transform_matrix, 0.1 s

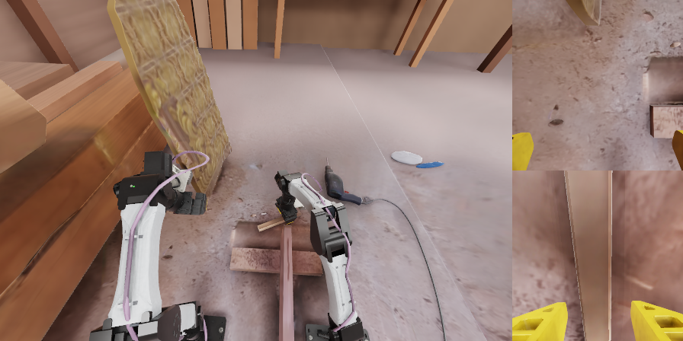R 423 -72 44, -2 0 -100, -90 -45 2, 43. L 276 278 317, 46 2 -89, 2 -100 -1, 94. Camera -59 37 842, 69 4 -72, 7 -100 1
right matrix: 0.445 -0.895 -0.019 0.423 -0.895 -0.445 0.001 -0.072 -0.010 0.016 -1.000 0.044; gripper: 0.043
left matrix: 0.889 0.025 0.457 0.276 0.019 -1.000 0.018 0.278 0.457 -0.008 -0.889 0.317; gripper: 0.094

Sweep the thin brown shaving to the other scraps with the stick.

right matrix: 0.466 -0.885 -0.010 0.421 -0.885 -0.466 -0.007 -0.077 0.001 0.012 -1.000 0.055; gripper: 0.044
